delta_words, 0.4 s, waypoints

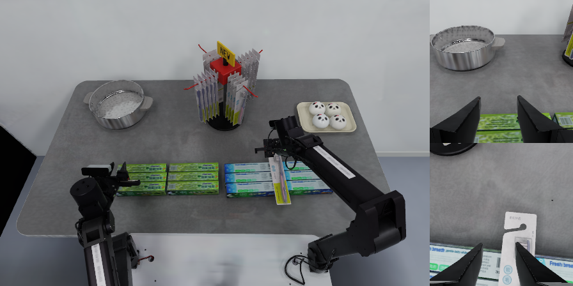R 192 779 500, -12 84 53, 99 6 13, 30. L -317 710 397, 2 35 94, 100 0 -2, 33. Camera 918, -2 83 56, 100 2 0

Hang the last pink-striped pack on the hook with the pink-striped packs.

R right 22 down 13 near 41 tipnear 9 cw 3 tipright 3 close 1 L right 0 tipaway 0 open 1
